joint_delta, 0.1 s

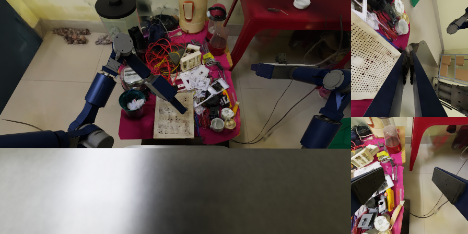R joints -85 78 109 -131 24 91 -4, 575 -370 223, 74 4 -67, 1 -100 -4, 86. L joints -117 -112 114 -78 -46 105 3, 400 -24 170, -40 -67 -63, -58 -35 74, 4. Torso joints 111. Base. Head 0 66. Camera 120 0 723, 41 1 -91, 0 -100 0

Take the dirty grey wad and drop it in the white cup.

L593508392399405474431498 B500500500
